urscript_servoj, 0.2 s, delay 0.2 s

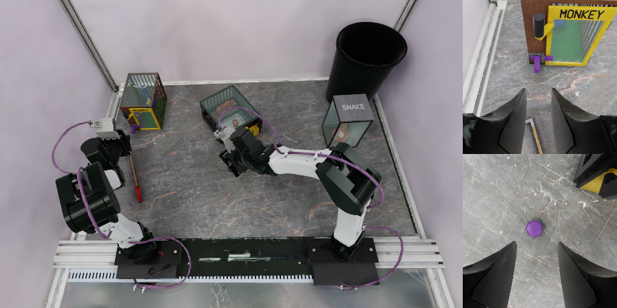R joints 48 106 61 -2 0 0, 299 28 62, 46 52 -72, 75 -66 1, 46. L joints 27 90 28 48 25 5, 388 429 118, 97 3 -22, 4 -100 1, 26. Camera -176 1 949, 50 4 -86, 0 -100 -4
servoj([0.8367, 1.8422, 1.0629, -0.0411, -0.0042, -0.0049]) # right
rq_move(116) # right
servoj([0.4742, 1.5732, 0.4813, 0.8445, 0.4306, 0.0929]) # left
rq_move(176) # left

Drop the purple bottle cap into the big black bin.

servoj([0.8500, 1.9899, 1.0619, 0.1171, -0.0040, -0.0007]) # right
rq_move(117) # right
